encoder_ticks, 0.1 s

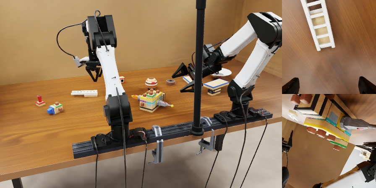R joints 7 67 22 -9 -59 107, 204 -73 116, 17 89 -42, -94 2 -34, 95. L joints 1 133 123 -80 0 -63, 449 248 100, -1 -2 -100, 89 -46 0, 66. Camera -722 420 517, 87 -30 -40, -33 -95 -1
2132,2806,2300,1941,1378,3264,95,2061,3561,3442,1139,2053,1337,66

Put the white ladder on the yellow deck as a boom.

2132,2806,2300,1941,1378,3264,96,2087,3581,3446,1155,2053,1285,65
